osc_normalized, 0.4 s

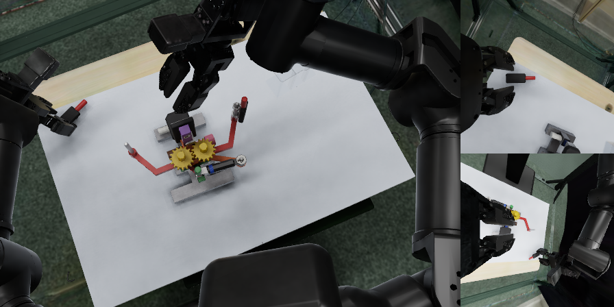R 477 2 263, -10 57 -82, 98 17 0, 22. L 628 254 46, 11 -25 -96, -89 -45 1, 44. Camera 131 40 1046, 25 -12 -96, -39 -92 1

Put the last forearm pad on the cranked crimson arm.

[0.000, 0.000, 0.000, 0.000, 0.000, 0.000, 0.46, 0.006, -0.018, -0.067, 0.000, 0.000, 0.000, -0.06]
